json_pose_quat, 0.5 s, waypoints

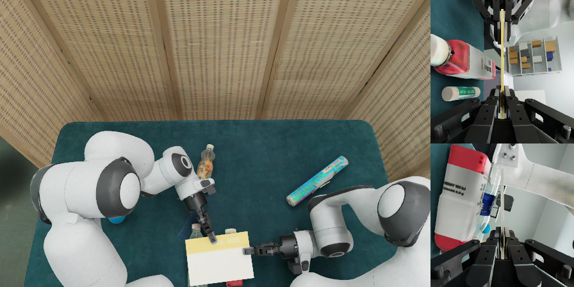R 186 -67 106, -15 99 -6, -29 2 96, 5. L 221 54 115, -84 -48 -25, -29 1 96, 5. Camera 38 29 1158, 46 3 -89, 5 -100 -1
{"right": {"position": [0.186, -0.067, 0.106], "rotation": [0.047, -0.157, 0.713, 0.682], "gripper": 0.005}, "left": {"position": [0.221, 0.054, 0.115], "rotation": [0.553, 0.649, -0.449, -0.267], "gripper": 0.005}}

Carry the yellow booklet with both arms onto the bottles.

{"right": {"position": [0.188, -0.067, 0.090], "rotation": [0.043, -0.158, 0.723, 0.671], "gripper": 0.060}, "left": {"position": [0.223, 0.055, 0.099], "rotation": [0.535, 0.662, -0.455, -0.260], "gripper": 0.053}}
